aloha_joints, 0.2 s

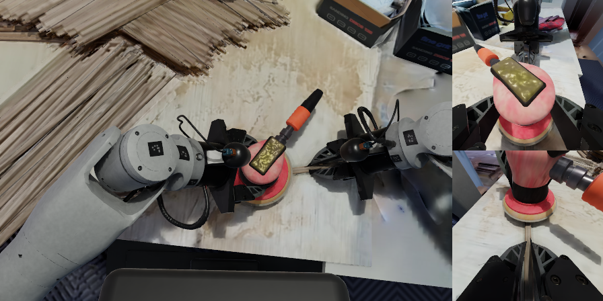R joints -66 -20 28 -99 20 -8 53, 257 -156 10, -11 70 -71, 99 16 0, 11. L joints 97 -60 -56 -122 12 39 -53, 247 -65 63, 10 -73 -67, -99 -14 0, 64. Camera 110 -3 815, 21 1 -98, 3 -100 0
[1.684, -1.055, -0.980, -2.124, 0.207, 0.676, -0.918, 0.78, -1.155, -0.345, 0.491, -1.736, 0.348, -0.142, 0.930, 0.13]

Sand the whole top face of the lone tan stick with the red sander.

[1.726, -1.083, -0.988, -2.109, 0.246, 0.641, -0.915, 0.28, -1.155, -0.345, 0.491, -1.736, 0.348, -0.142, 0.930, 0.00]
